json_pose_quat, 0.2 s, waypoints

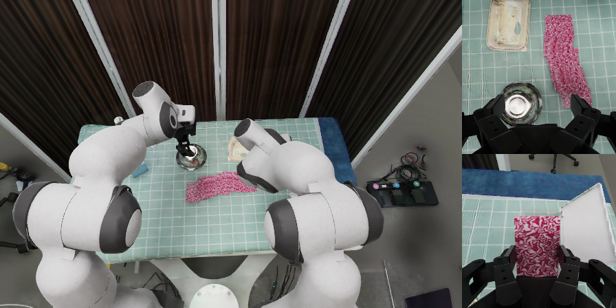R 517 -253 133, -2 -61 -80, -99 -10 9, 53. L 561 124 202, 2 -35 -94, -100 -8 1, 85. Camera -17 -49 1189, 49 2 -87, 8 -100 2
{"right": {"position": [0.517, -0.253, 0.133], "rotation": [0.246, 0.712, -0.625, 0.205], "gripper": 0.053}, "left": {"position": [0.561, 0.124, 0.202], "rotation": [0.121, 0.723, -0.668, 0.127], "gripper": 0.085}}

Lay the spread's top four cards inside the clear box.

{"right": {"position": [0.510, -0.297, 0.106], "rotation": [0.274, 0.682, -0.636, 0.234], "gripper": 0.044}, "left": {"position": [0.561, 0.125, 0.202], "rotation": [0.121, 0.723, -0.669, 0.127]}}
